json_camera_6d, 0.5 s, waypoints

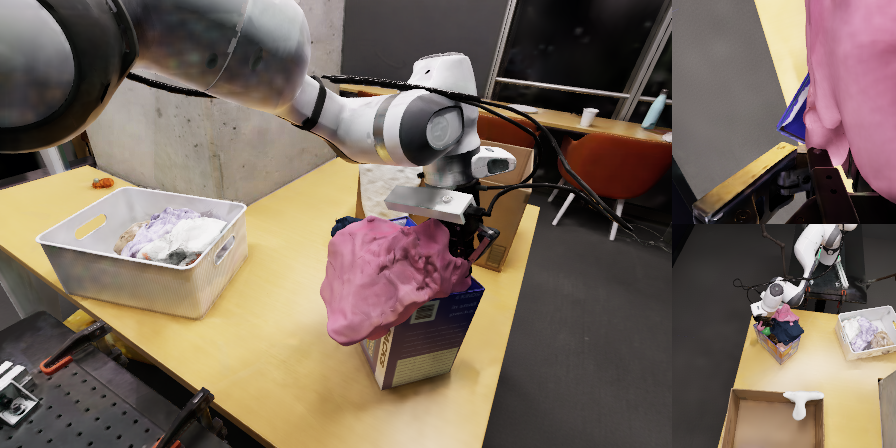R 222 77 624, 22 89 40, -64 -17 75, 16. Camera 626, 5 -85 -52
{"arm": {"position": [0.222, 0.077, 0.624], "rotation": [-0.736, 0.422, -0.530, -0.639, -0.173, 0.750], "gripper": 0.016}}

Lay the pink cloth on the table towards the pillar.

{"arm": {"position": [0.218, 0.077, 0.623], "rotation": [-0.734, 0.415, -0.537, -0.643, -0.172, 0.747], "gripper": 0.000}}
